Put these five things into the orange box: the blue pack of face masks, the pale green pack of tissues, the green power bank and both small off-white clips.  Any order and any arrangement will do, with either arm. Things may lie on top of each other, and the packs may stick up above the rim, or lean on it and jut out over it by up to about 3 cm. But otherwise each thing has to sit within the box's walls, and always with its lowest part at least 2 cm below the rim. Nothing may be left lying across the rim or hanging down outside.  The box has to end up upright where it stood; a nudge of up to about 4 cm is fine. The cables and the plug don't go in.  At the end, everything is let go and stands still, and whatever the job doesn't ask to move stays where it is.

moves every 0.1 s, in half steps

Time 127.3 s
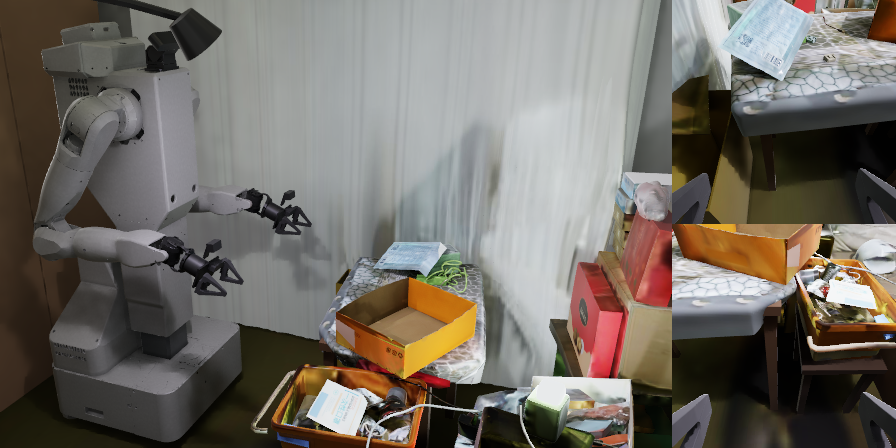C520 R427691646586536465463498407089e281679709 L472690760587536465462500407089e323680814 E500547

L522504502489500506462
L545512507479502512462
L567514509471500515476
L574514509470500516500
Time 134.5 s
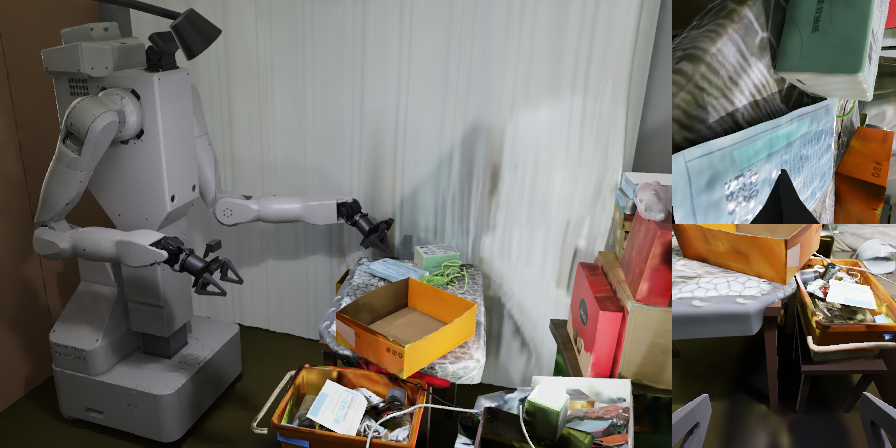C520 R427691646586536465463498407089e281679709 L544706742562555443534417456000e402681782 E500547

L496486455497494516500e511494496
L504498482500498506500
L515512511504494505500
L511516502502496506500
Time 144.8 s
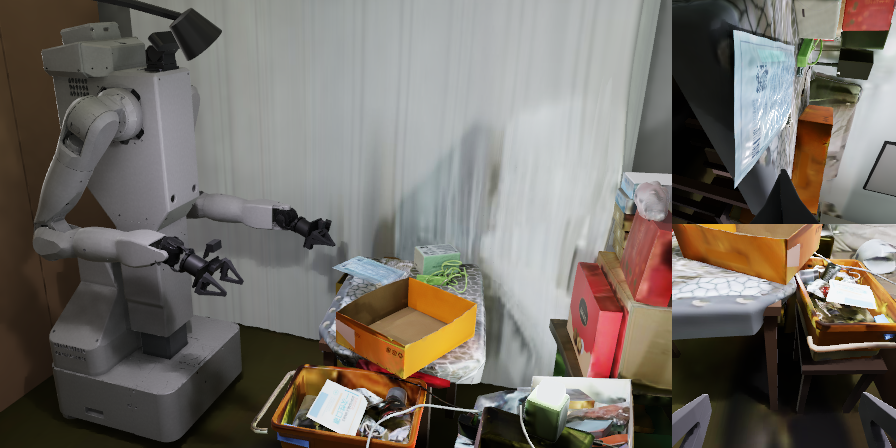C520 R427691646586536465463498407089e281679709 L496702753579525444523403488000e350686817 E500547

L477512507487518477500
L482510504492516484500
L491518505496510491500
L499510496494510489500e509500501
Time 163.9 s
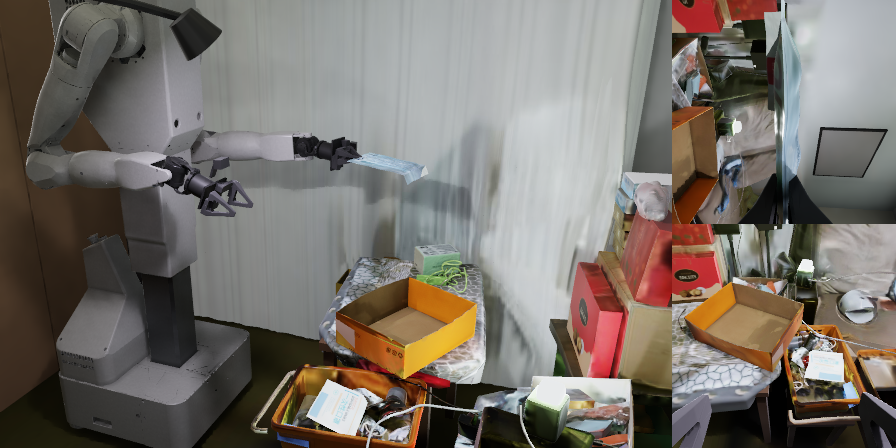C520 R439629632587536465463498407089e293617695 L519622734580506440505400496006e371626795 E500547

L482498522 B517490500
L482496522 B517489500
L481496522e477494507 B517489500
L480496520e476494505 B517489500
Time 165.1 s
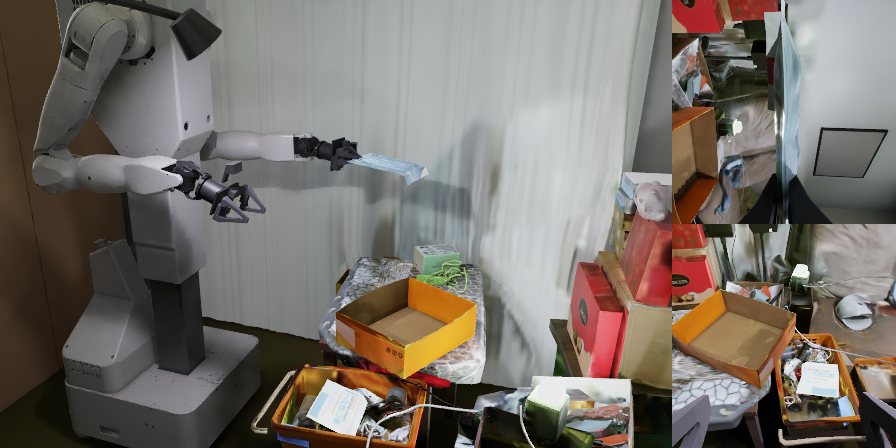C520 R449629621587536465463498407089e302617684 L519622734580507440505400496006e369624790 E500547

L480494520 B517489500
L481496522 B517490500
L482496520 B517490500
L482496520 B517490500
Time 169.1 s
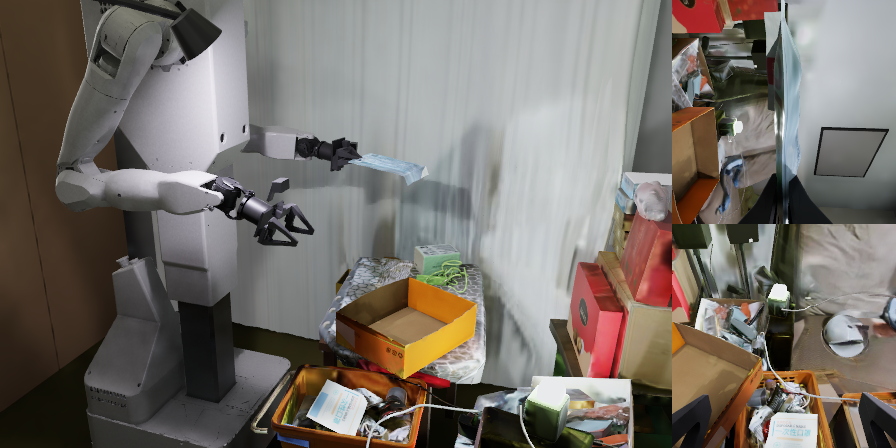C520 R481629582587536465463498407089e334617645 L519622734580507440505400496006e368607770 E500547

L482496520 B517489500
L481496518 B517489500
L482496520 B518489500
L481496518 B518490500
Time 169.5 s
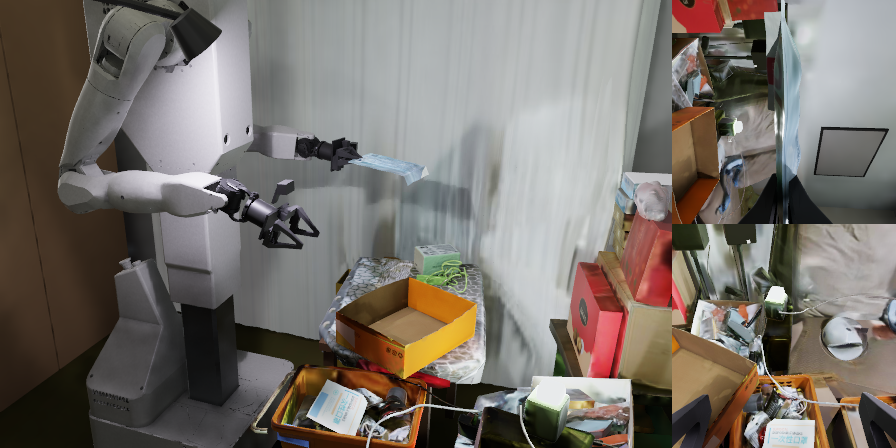C520 R484629578587536465463498407089e338617642 L519622734580507440505400495006e368605768 E500547

L480496520 B518490500
L479496518 B517490500
L482494520 B517489500
L481494518 B517489500
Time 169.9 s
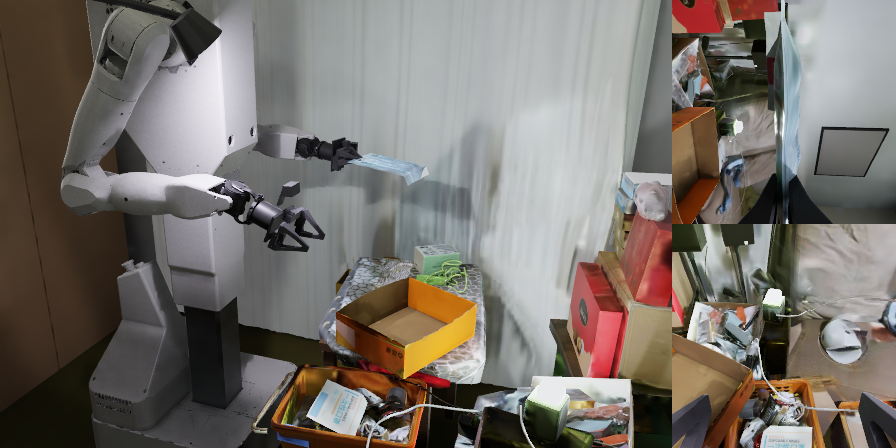C520 R487629575587536465463498407089e341617638 L519622734580507440505400495006e368603766 E500547

L482496520 B517489500
L479496518 B518489500
L480496520 B518490500
L480498520 B518490500
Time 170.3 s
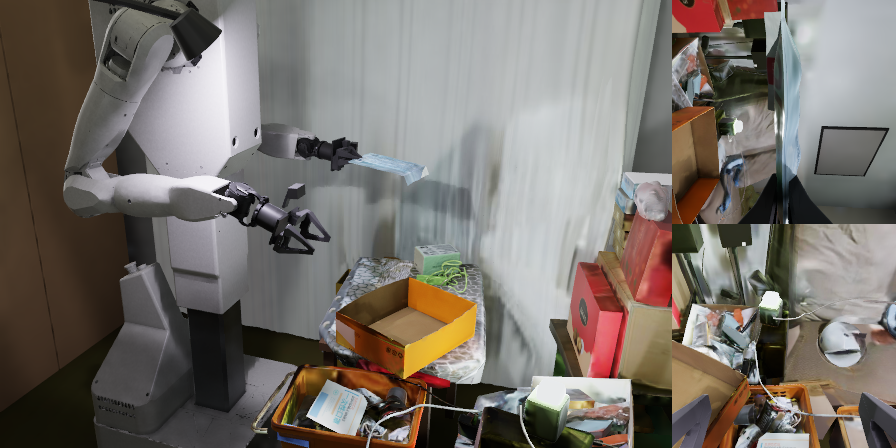C520 R490629571587536465463498407089e344617634 L519622734580507440505400495006e369600763 E500547

L482496520e483486494 B517490500
L487498511e488492492 B513492500
L493498505 B508494500
L496498501 B504496500
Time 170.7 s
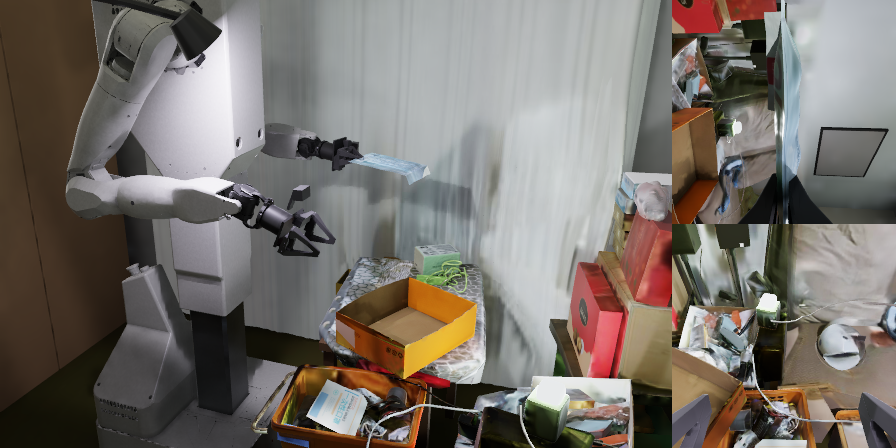C520 R493629568587536465463498407089e347617631 L520622733580506440505400495006e370599759 E500547

hold
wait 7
L501498497e502498499
L507500489498500501495e506502500
L517506477496500501495e515506501
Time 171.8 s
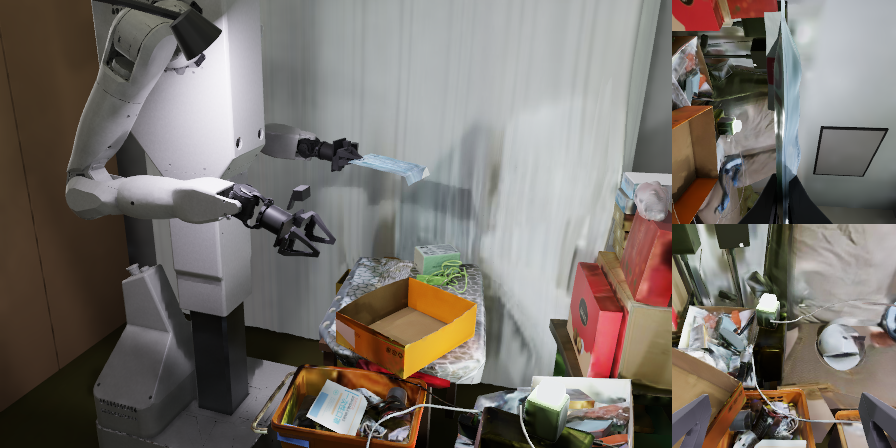C520 R493629568587536465463498407089e347617631 L520622731579506440505400496006e370600759 E500547

L523512459494502500495e525512504
L534512449491502499495e536518504
L540514442491502499495e543522507
L545514432491502499495e550524507
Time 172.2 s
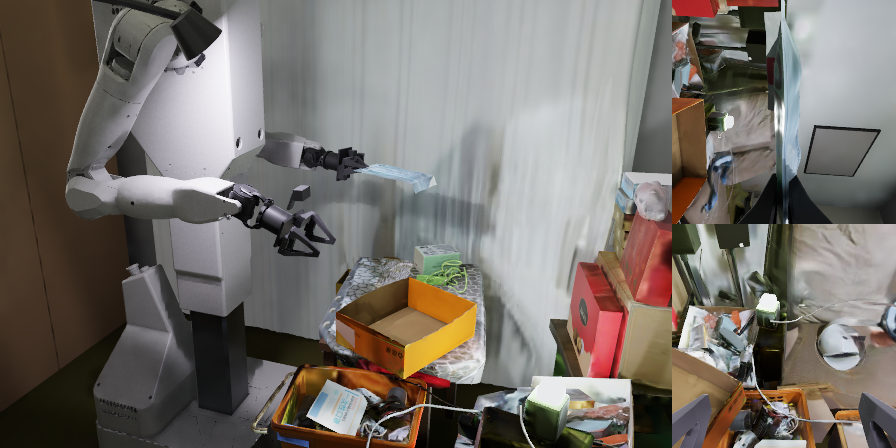C520 R493629568587536465463498407089e347617631 L525627720579503439506400503006e376603759 E500547

L545518421492504501495e556526507
L546518412490504502495e562528507
L546520406492504501495e567528509
L543524398494506502495e572526509
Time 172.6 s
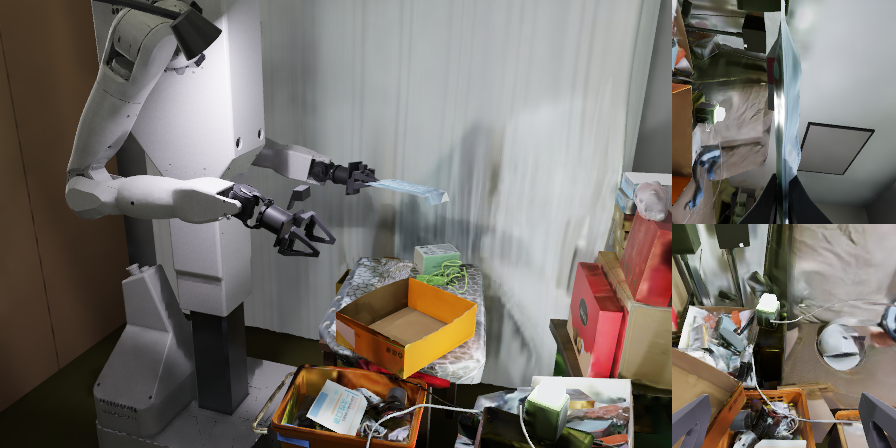C520 R493629568587536465463498407089e347617631 L531632704577501437508401509006e385608759 E500547

L540524395494508502495e576526508
L536524397497506503495e578522509
L530528397499506503495e580520508
L523530397503508501495e581516510
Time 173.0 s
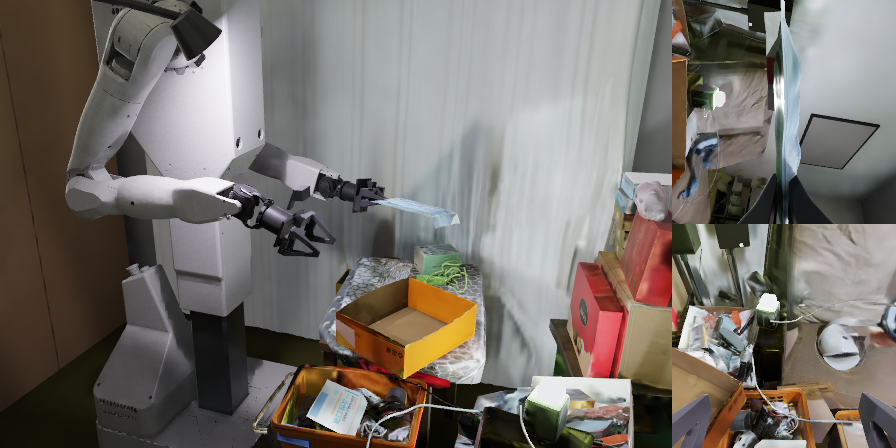C520 R493629568587536465463498407089e347617631 L536641678574501432513402512006e400614760 E500547

L519534403505508502495e583514510
L516534411507508502495e583510510
L513534420509506501495e581506510
L510536430511506500495e579502511
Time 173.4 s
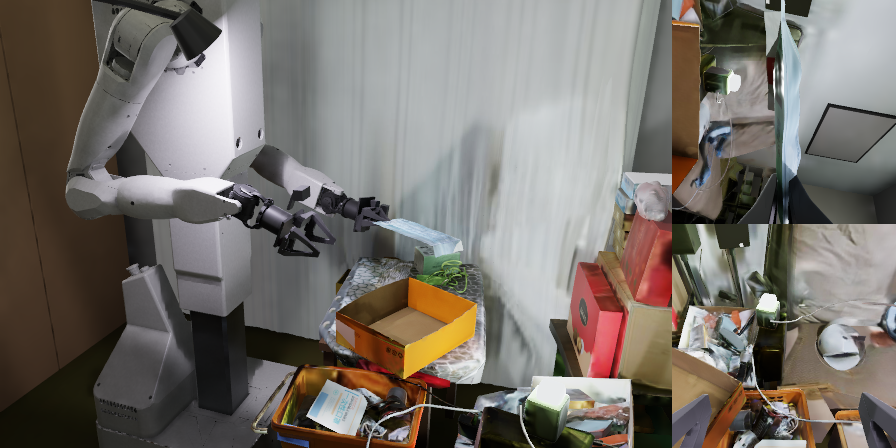C520 R493629568587536465463498407089e347617631 L535650659570506429516402507006e414616761 E500547

L505538440513506500495e577500512
L505540451515506499495e573496513
L505540462515504499495e569494513
L505538473515504499495e564492512
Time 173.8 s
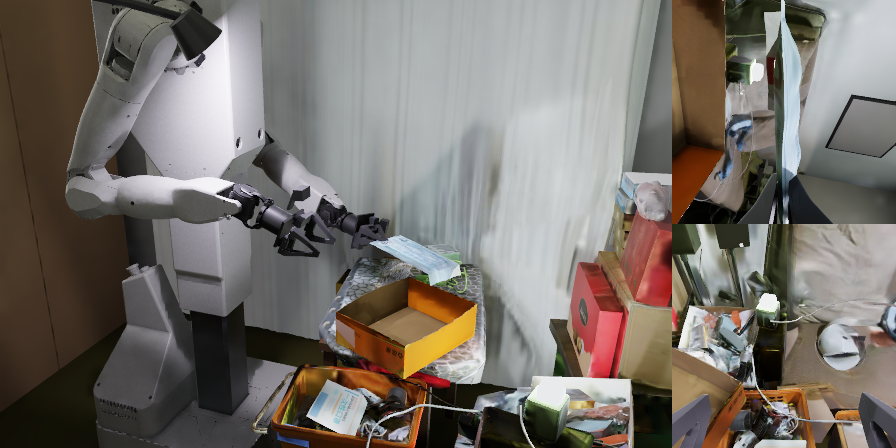C520 R493629568587536465463498407089e347617631 L533660648566514427518402498006e427617763 E500547

L504536482516504496495e558490512
L507534489516502496495e554488512
L507530495514502497495e547488510
L509524501511502496495e540488509
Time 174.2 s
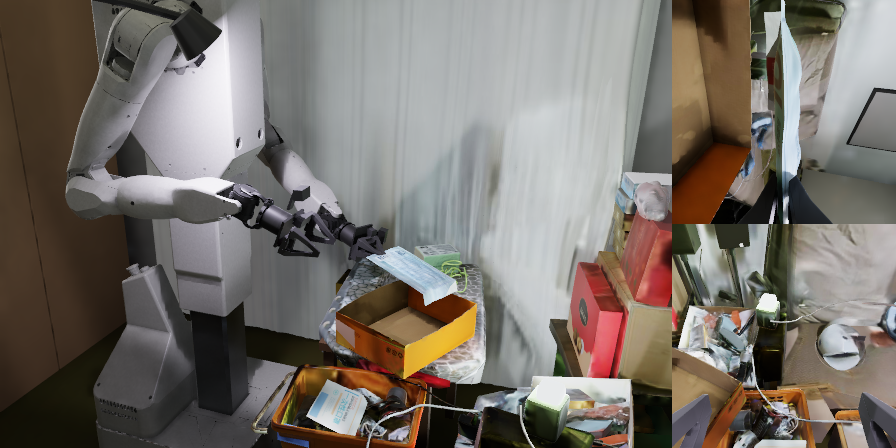C520 R493629568587536465463498407089e347617631 L531668644565520426517402489006e436616765 E500547

L510518505509500496495e533490509
L509512507507500497495e524490508
L508504505506500498495e517492504
L508500505e510494503
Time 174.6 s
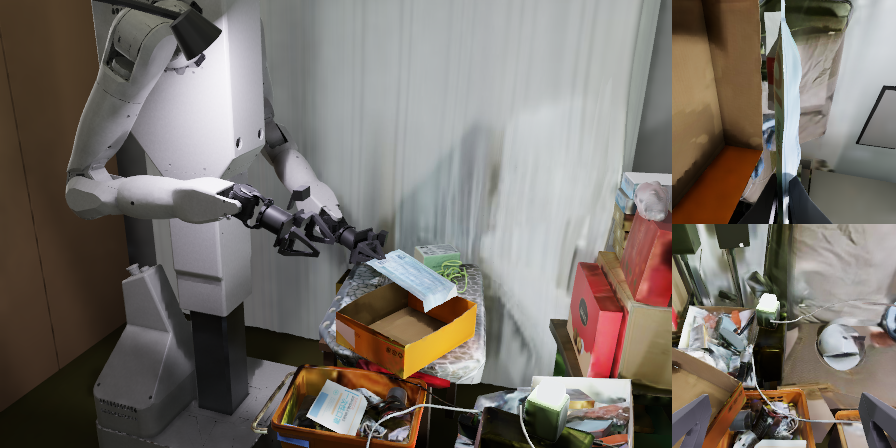C520 R493629568587536465463498407089e347617631 L531671644565522427516402485006e439615765 E500547

L508498505
L506496504
L506496504
L506496504
L506498504
L506496504
L506496504
L506496504
L506496504
L506496504
L504496505
L503496501
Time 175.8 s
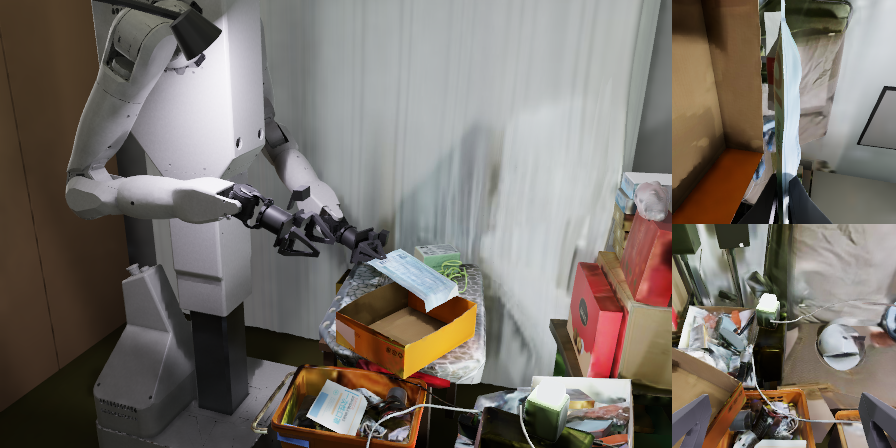C520 R493629568587536465463498407089e347617631 L532671644565522427515402485006e440615766 E500547

hold
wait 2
L501516502506500504495
L499532503511500511495
L500546504514500514495
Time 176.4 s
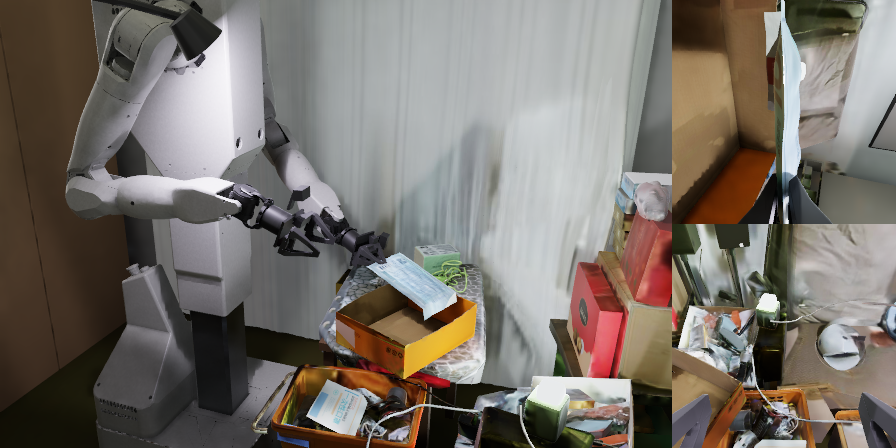C520 R493629568587536465463498407089e347617631 L532676645564529429520404479006e441615765 E500547

L500542504514500514495
L501536504511500511495
L502516499504500505495
L501514497504500505495
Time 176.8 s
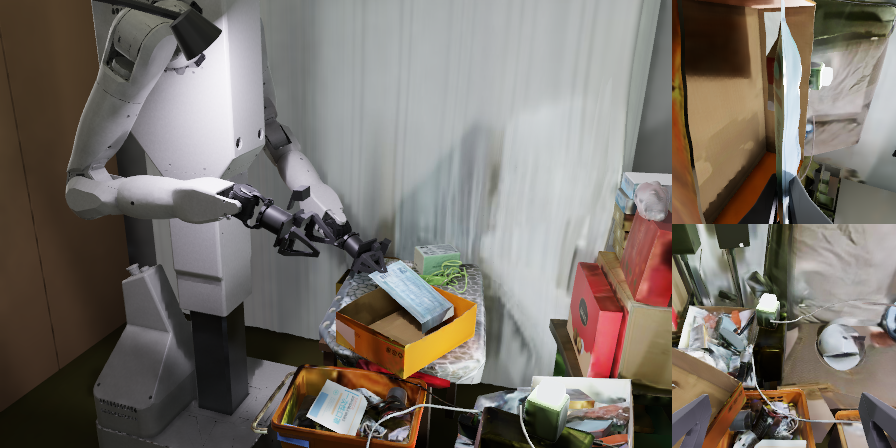C520 R493629568587536465463498407089e347617631 L533683647562537431525407473006e442615765 E500547

L497516497505500507495
L496514495505500507495e490504485
L499512496505500507495e488506485
L496512495502500506495
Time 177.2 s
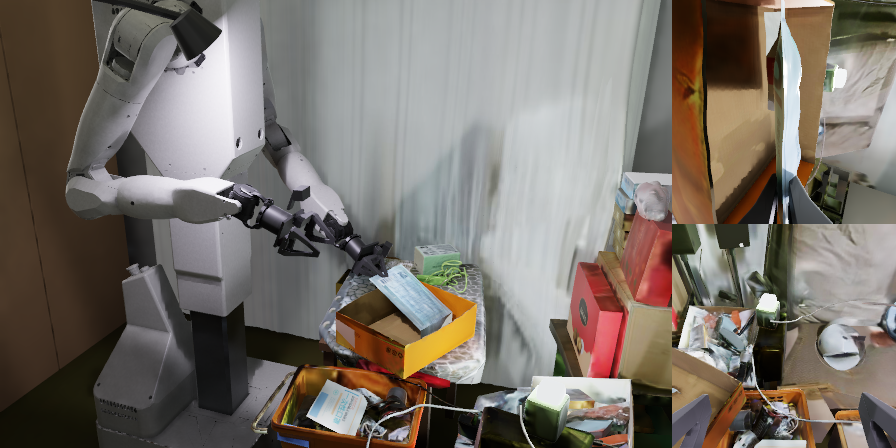C520 R493629568587536465463498407089e347617631 L533686647561543433530410469006e442616763 E500547

L492514496502500506495
L494516500504500505495
L497510499504500505495
L497504497
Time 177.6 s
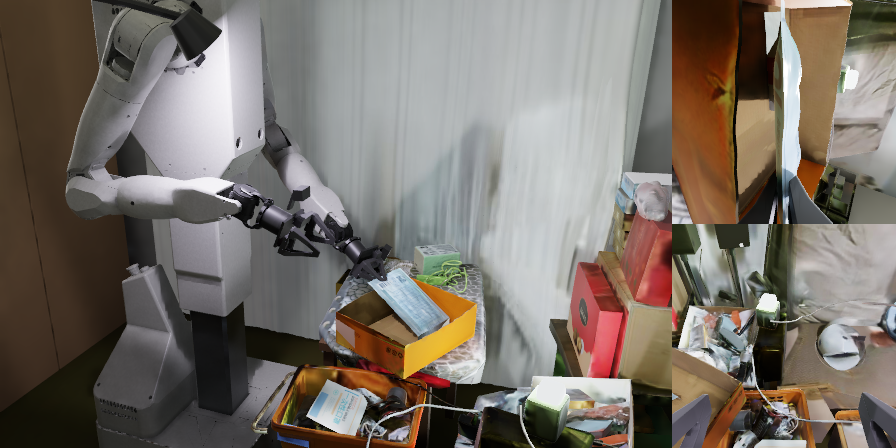C520 R493629568587536465463498407089e347617631 L533689648559547435533412466006e442616762 E500547

L498496494
L498494494
L498496494
L498496494
L498496494
L498496494
L498496494
L498496494
L498496494
L499496496
